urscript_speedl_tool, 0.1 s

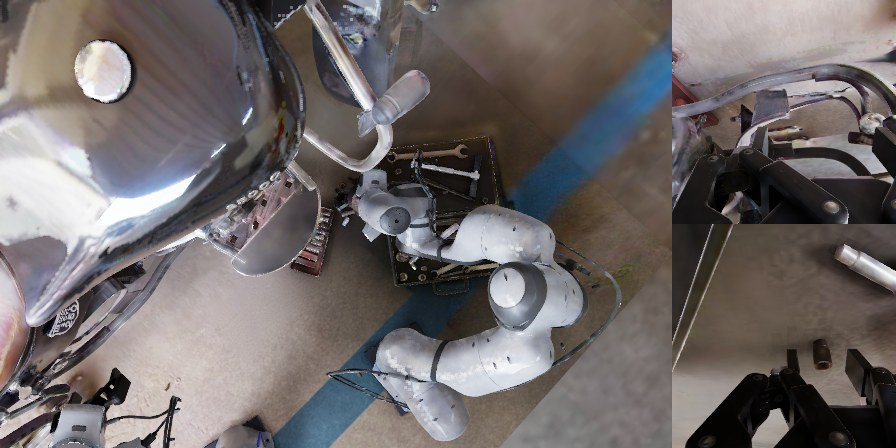R 49 1396 242, -31 87 38, -76 1 -65, 47. L -473 1031 -230, -24 88 40, -86 0 -51, 88. Camera 1399, 1 100 10, 100 -1 0

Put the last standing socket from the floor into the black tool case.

speedl(in_tool([0.000, 0.000, 0.000, 0.00, 0.00, 0.00]), a=5) # right
rq_move(132) # right
speedl(in_tool([0.000, 0.000, 0.000, 0.00, 0.00, 0.00]), a=5) # left
rq_move(1) # left
